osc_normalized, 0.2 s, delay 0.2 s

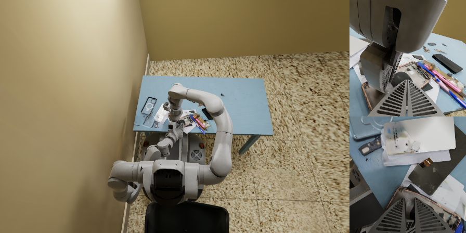R 473 -16 20, 0 -1 -100, 86 -51 0, 18. L 460 -62 22, 77 -34 -55, -19 -93 31, 0. Camera -196 -41 1354, 48 3 -88, 4 -100 -1

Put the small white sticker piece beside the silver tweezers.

[-0.002, -0.002, 0.000, 0.000, 0.000, 0.000, 0.89, -0.004, 0.000, -0.002, 0.000, 0.000, 0.000, 1.00]
